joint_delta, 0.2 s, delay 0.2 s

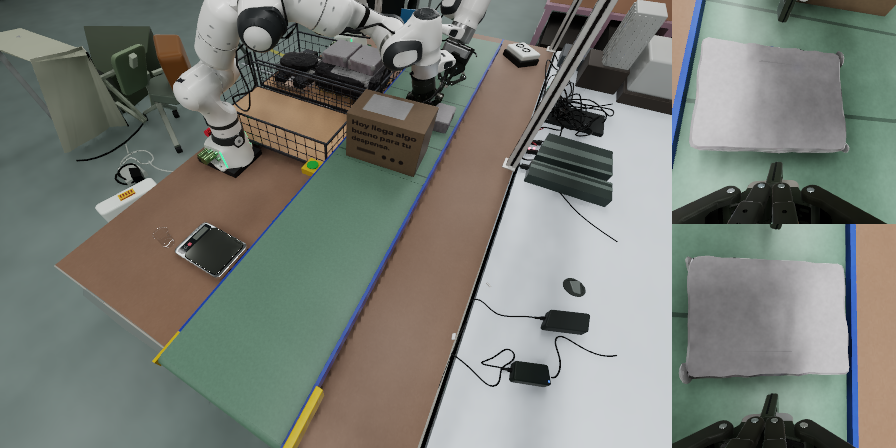R joints 4 34 31 -91 -15 133 -55, 629 -109 212, 18 24 -95, 98 8 20, 0. L joints 5 50 -53 -81 15 124 46, 623 67 213, -18 -42 -89, -97 -8 24, 0. Camera 879 -1129 872, -32 51 -80, 85 52 -1

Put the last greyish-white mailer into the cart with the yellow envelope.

R511534484481480555514500 L482537524499512539507499
